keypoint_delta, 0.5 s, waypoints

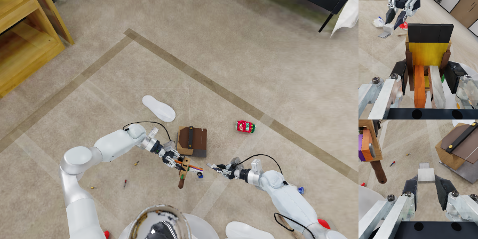R 211 1238 311, -77 53 35, 60 42 68, 24. L 51 1188 299, 83 27 -49, -30 -52 -80, 44. Camera 1531, 2 90 43, 100 -2 0

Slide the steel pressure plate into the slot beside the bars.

R452436507492488444452472416 L500500500513523535487477465
